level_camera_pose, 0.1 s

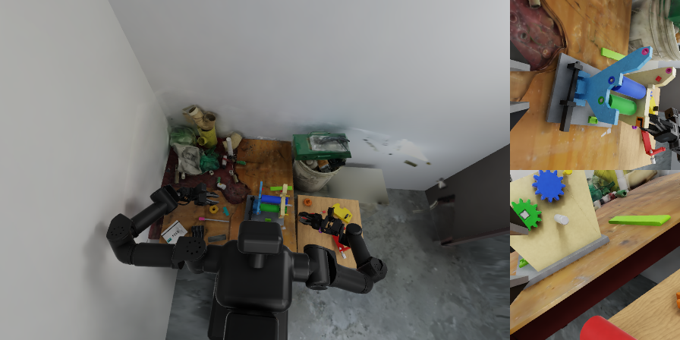R 308 1327 379, -81 45 39, 22 83 -51, 39. L -197 1203 443, 77 63 8, 11 0 -99, 30. Camera 1424, 2 88 47, 100 -2 0
R577832345419545539522583449039 L451801361577563508511500401030

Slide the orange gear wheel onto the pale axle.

R582834350422550539516575436038
